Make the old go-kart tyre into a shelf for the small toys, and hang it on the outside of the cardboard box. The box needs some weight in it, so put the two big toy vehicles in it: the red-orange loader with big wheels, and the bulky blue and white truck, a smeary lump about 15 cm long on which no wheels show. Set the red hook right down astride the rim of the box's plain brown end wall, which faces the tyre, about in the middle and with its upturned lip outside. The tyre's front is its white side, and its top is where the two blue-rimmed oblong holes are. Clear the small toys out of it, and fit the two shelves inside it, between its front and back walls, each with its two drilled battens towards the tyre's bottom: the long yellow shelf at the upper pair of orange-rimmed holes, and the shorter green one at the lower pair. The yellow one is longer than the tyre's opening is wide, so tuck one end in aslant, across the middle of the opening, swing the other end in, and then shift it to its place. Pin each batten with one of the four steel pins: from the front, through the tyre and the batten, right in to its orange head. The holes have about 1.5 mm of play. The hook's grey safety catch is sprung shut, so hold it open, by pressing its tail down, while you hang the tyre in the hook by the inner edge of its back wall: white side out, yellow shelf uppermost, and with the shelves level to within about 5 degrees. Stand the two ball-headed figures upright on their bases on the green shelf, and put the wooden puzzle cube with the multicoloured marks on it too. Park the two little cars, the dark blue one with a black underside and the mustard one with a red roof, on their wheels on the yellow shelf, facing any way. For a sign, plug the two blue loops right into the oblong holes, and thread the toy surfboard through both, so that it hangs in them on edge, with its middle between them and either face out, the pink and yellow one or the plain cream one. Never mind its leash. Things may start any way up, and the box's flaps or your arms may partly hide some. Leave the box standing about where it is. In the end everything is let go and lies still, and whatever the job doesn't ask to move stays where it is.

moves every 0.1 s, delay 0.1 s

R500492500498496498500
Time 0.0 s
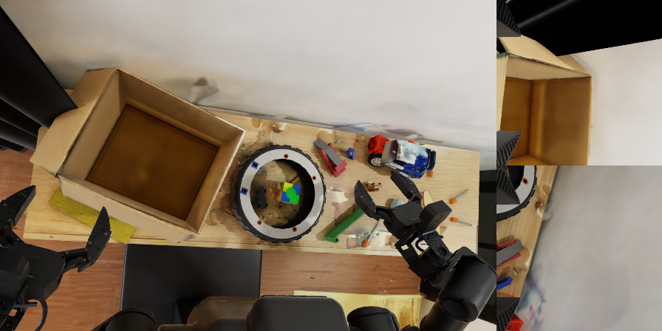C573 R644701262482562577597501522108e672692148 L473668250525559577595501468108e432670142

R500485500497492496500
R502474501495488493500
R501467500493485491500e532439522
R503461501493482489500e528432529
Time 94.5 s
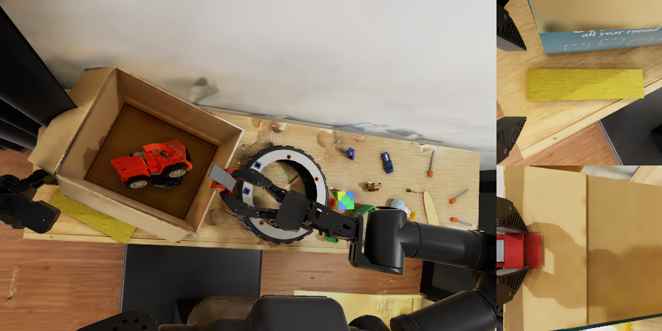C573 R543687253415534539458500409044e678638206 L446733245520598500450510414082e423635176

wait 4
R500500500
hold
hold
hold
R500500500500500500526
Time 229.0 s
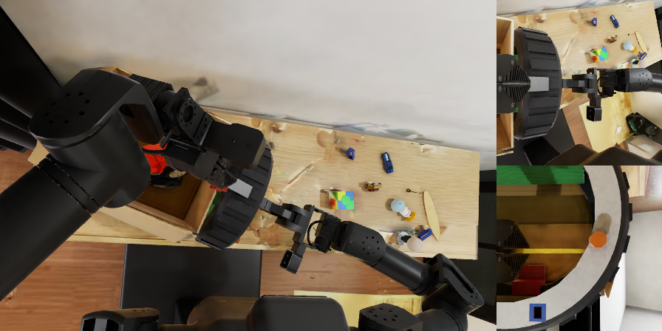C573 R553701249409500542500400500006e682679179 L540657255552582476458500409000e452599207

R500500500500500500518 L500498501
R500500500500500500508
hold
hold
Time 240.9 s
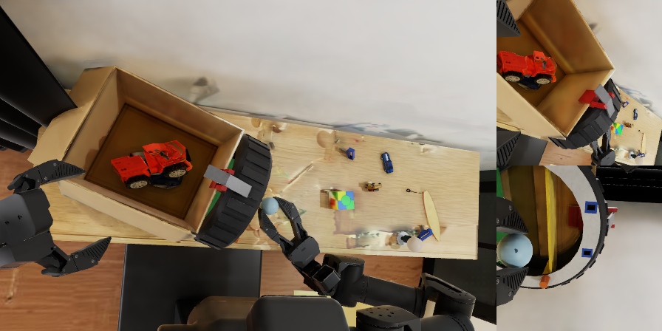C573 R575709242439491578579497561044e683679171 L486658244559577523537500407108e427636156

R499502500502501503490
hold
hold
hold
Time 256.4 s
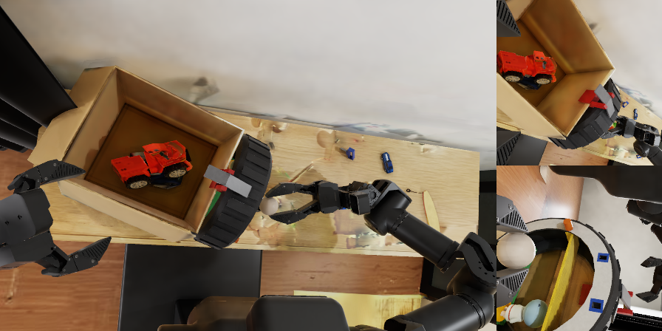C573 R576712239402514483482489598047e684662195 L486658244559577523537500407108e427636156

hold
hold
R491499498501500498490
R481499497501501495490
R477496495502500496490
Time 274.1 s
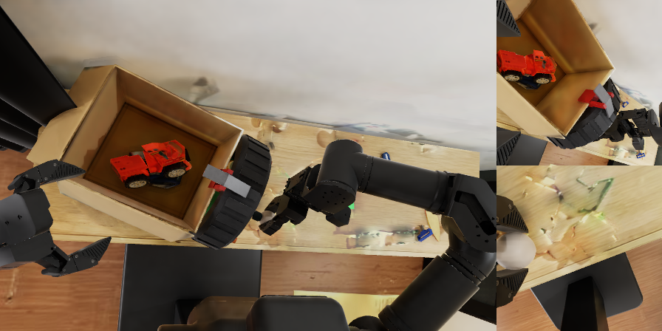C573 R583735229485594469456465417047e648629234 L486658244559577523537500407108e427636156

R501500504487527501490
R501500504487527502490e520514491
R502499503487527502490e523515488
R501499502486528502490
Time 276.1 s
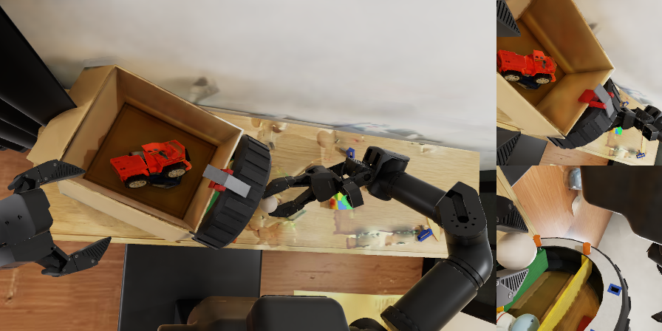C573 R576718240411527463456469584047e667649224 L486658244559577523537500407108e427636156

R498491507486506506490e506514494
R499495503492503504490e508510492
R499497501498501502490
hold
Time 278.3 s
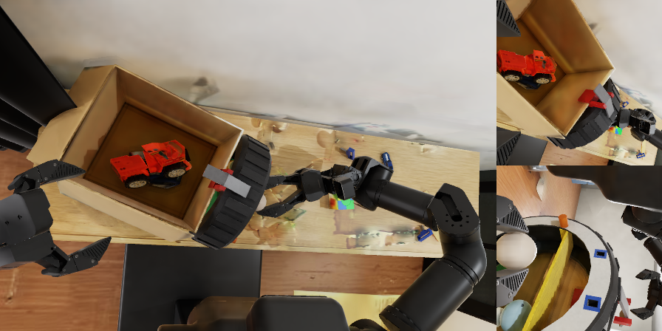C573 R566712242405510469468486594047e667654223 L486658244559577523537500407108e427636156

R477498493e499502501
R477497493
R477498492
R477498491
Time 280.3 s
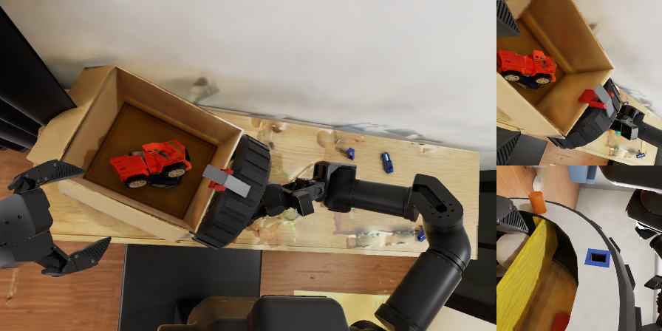C573 R540712233406510469467486593047e659657230 L486658244559577523537500407108e427636156

hold
hold
hold
R500501501501500499514
R500501501501500499510
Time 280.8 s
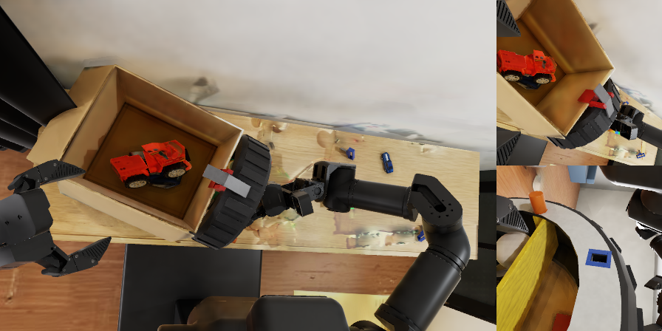C573 R540712233406510469467485593047e659657230 L486658244559577523537500407108e427636156

R500500501500500500508
hold
hold
hold
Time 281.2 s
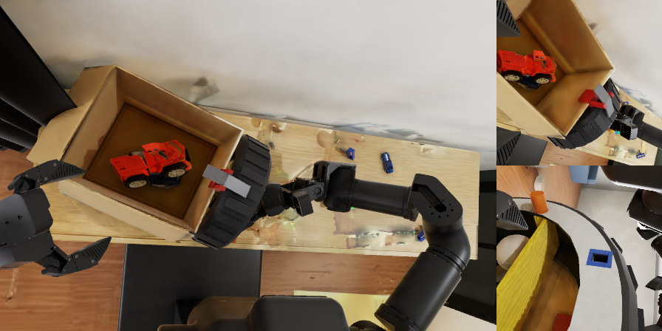C573 R540712233406510469467485593055e659657230 L486658244559577523537500407108e427636156

hold
R505500502
R511500504
R515501506
R515501506
R514501506
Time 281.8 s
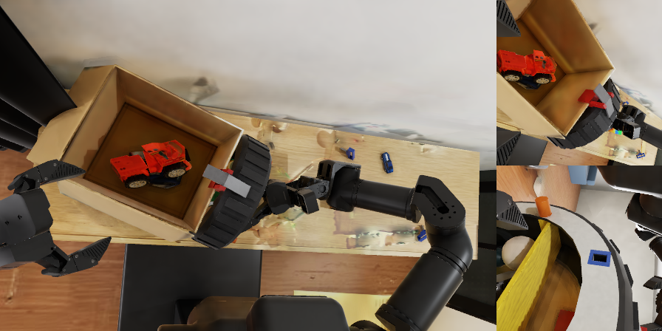C573 R543712234406510468467485593055e660657229 L486658244559577523537500407108e427636156

R514501506
R518500507
R521500508e514501487
R527501511e517503484
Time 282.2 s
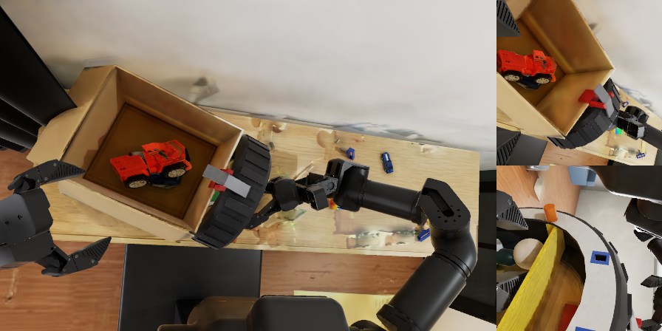C573 R550712236406510468467485593055e664657226 L486658244559577523537500407108e427636156

R532501514
R521501510
R519501508
R522500507
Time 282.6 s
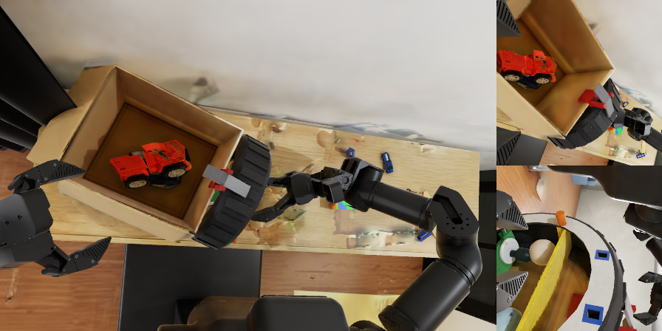C573 R560712239406510468467485593055e668658222 L486658244559577523537500407108e427636156

R523501510
R513501506
R510501505e506502492
R511500504e507503491
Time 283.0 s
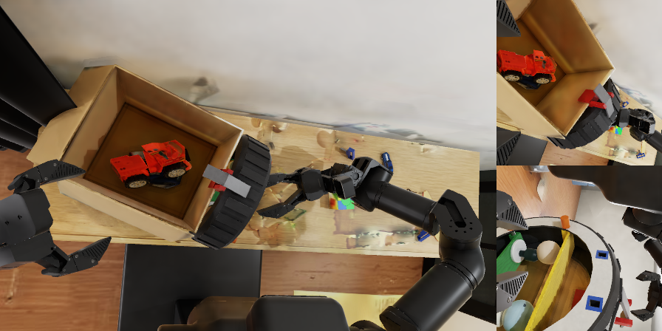C573 R567713242406510468467485593055e670658220 L486658244559577523537500407108e427636156

R511500505
R509500504
R508500503
R506500503
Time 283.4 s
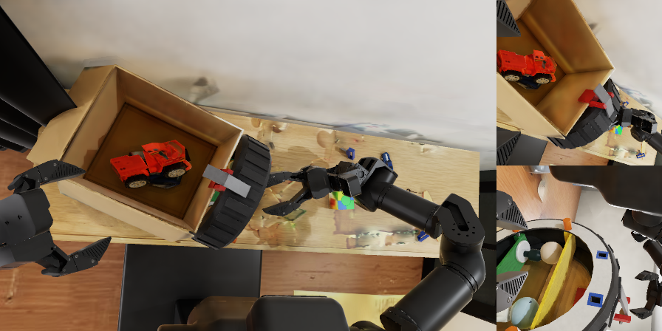C573 R571713243406510468467485593055e672659217 L486658244559577523537500407108e427636156

R505500502
R505500502
R506500502
R506501502
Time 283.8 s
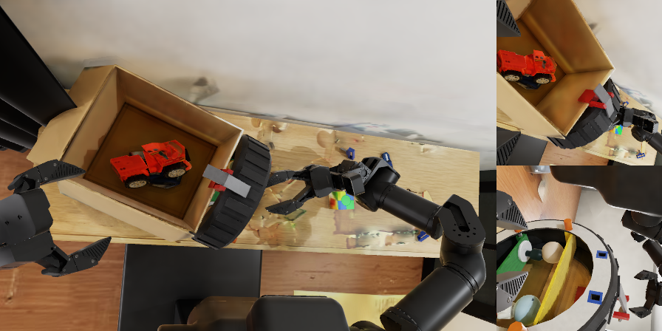C573 R573712244406510468467485593055e672659217 L486658244559577523537500407108e427636156

R503501501
hold
hold
hold
R504502495499504499526
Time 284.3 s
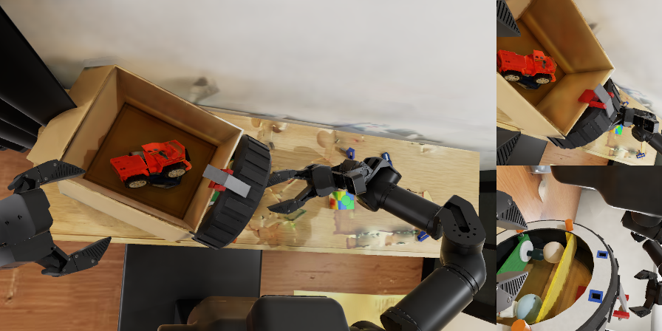C573 R574713244406510468467485593055e673659215 L486658244559577523537500407108e427636156

R508503489499507499526
R514504481498510499520
R516505477498513499508
R526508470497521499500
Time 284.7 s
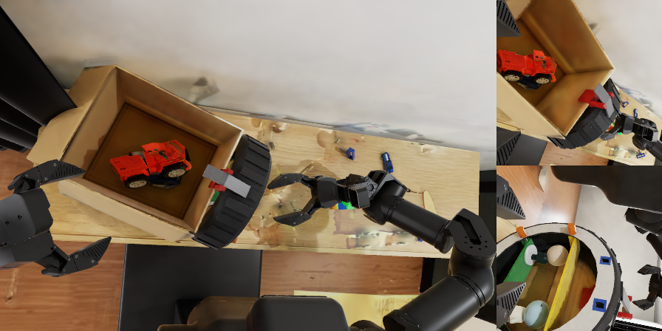C573 R578715239403512479478487597080e679658204 L486658244559577523537500407108e427636156

R534510465496527499500
R538512469494530500500
R538510478495531500500
R540510485496532499500e482495406
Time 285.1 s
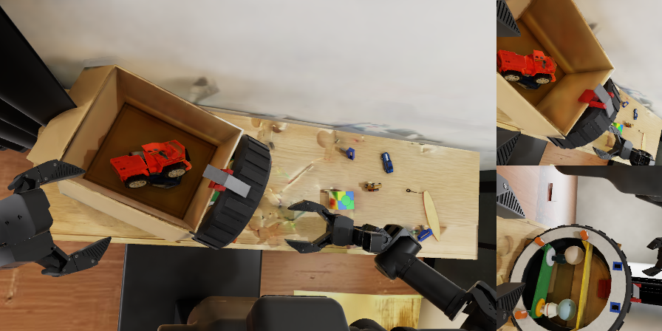C573 R592720226402514515514493599081e686661164 L486658244559577523537500407108e427636156

R543511489496532499500e479483433
R543515486494530498500
R542516487494530498500
R541515487494530498500
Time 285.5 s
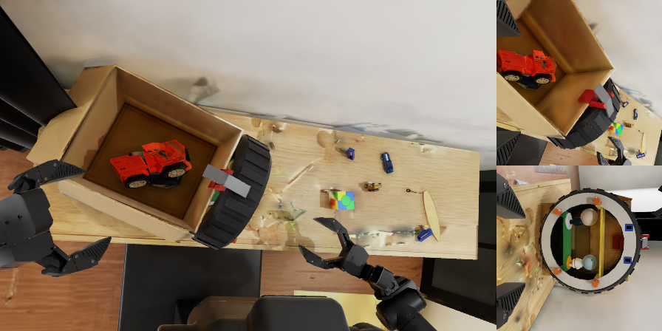C573 R609725222419518556557498582081e677657133 L486658244559577523537500407108e427636156

R542515487494530499500
R542515490495530499500
R542515493495530498500
R543515502495530498500e472498476
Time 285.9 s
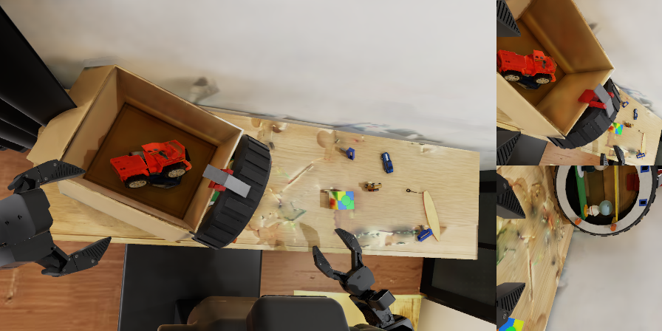C573 R628732218451526584587501550081e664654115 L486658244559577523537500407108e427636156

R543513509495530498500e476503482
R535510515497525499500
R528507518498520499500
R520505516499514499500
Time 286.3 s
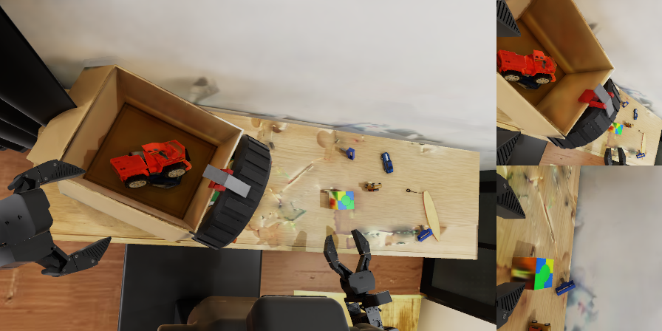C573 R645738222488533594599500512081e654655108 L486658244559577523537500407108e427636156

R513502512499509500500
R508501507499506500500
R504499505
R502499503
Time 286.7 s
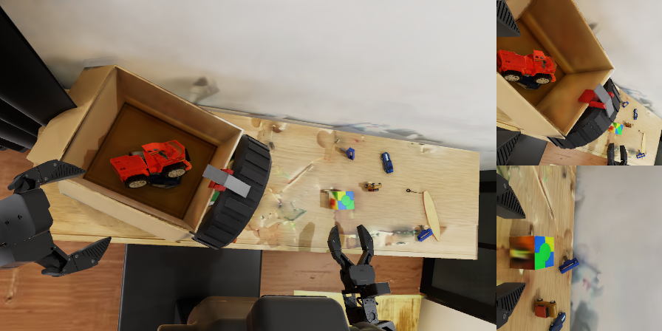C573 R650739225500535594600500500081e653658107 L486658244559577523537500407108e427636156

Re496503498
Re496503498
hold
hold
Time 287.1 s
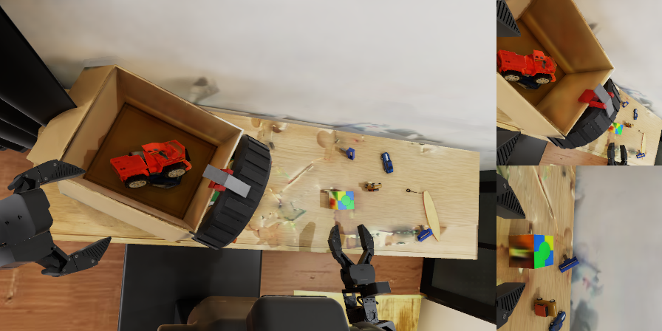C573 R650739226501535594600500499081e652659107 L486658244559577523537500407108e427636156

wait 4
R500507513
R501514526500498500500
R500509521
R500509521
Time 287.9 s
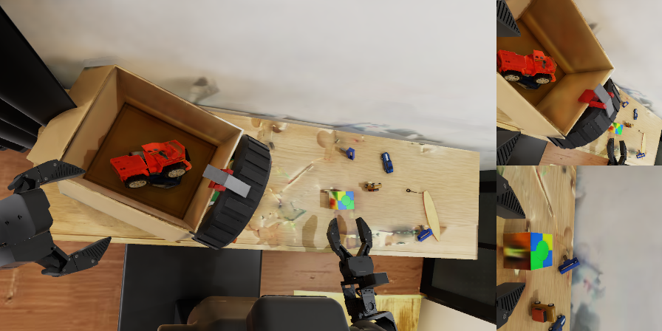C573 R651742232500535594600500500081e654664109 L486658244559577523537500407108e427636156

R500515527500498500500
R500512526
R500508520e499521507
R499508514e495518503
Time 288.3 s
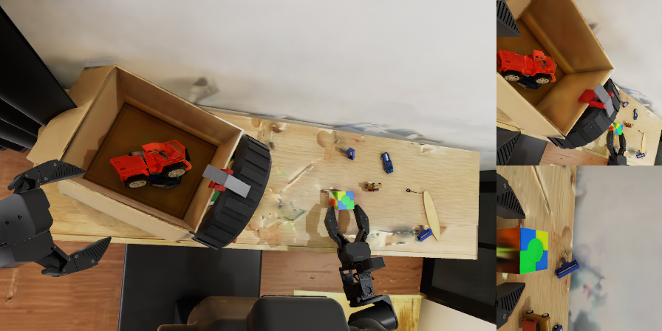C573 R651747241498534594600499503081e658672114 L486658244559577523537500407108e427636156

R500506513
R499504507500500500460
R500501502500500500460
R500501500500500500460
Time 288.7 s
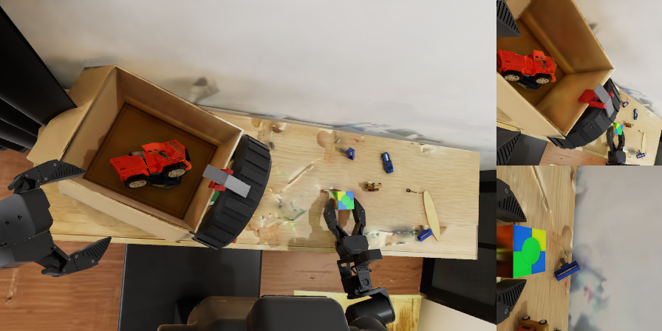C573 R650748245498534594600500503074e657677115 L486658244559577523537500407108e427636156

R500501500500500500460
R500501499500500500460
R500501499500500500460
R500486499
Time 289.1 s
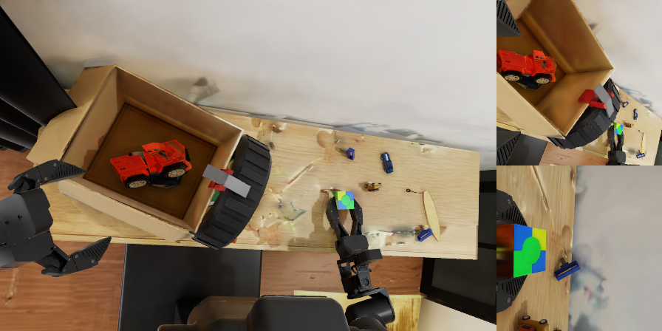C573 R651749245498534594600500503055e657677115 L486658244559577523537500407108e427636156

R499471499
R499462500
R500463499
R500478499
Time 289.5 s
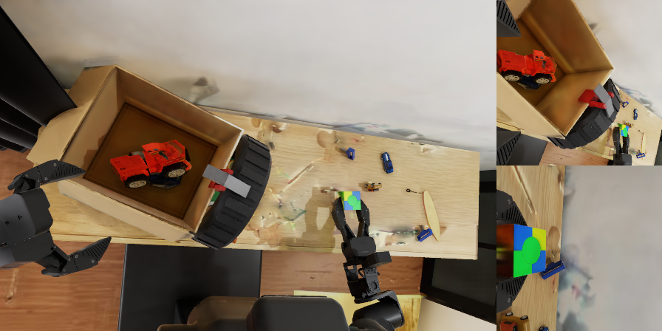C573 R650737245498534594600500502055e658670113 L486658244559577523537500407108e427636156

R500493499
hold
hold
hold
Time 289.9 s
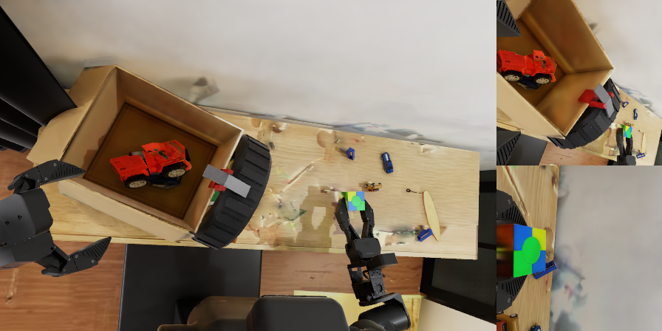C573 R650734245497534594600500503055e658666112 L486658244559577523537500407108e427636156

R493494500500497500490
R485488500500494500490
R475481499500490500490
R468477498500487501490
R454476497501482501490
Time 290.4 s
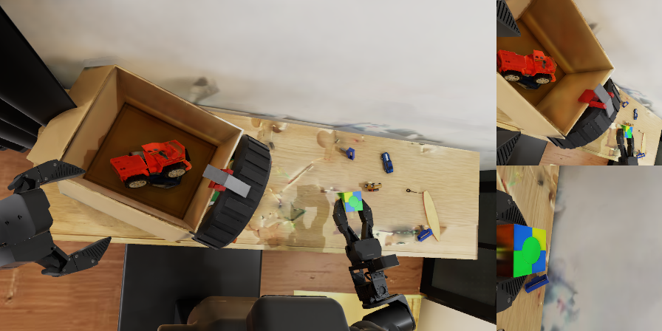C573 R643728245488534593599500513055e660661113 L486658244559577523537500407108e427636156

R443479496501477500490
R437488496501475500490e526487524
R435496497501474500490e533496533
R432500495500473501490
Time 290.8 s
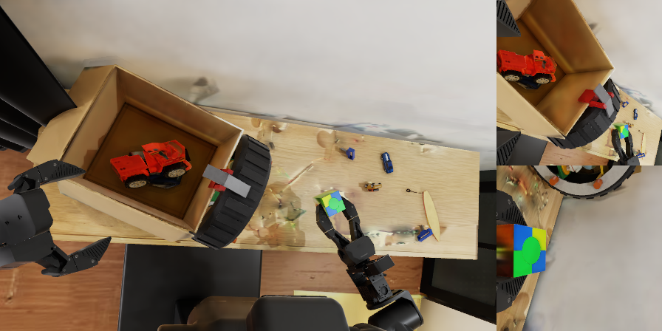C573 R620721243458532585590500544055e667655119 L486658244559577523537500407108e427636156

R434500496501473501490
R433498497502473501490
R434499496502473500490e534509571
R443499496501477500490e529504573
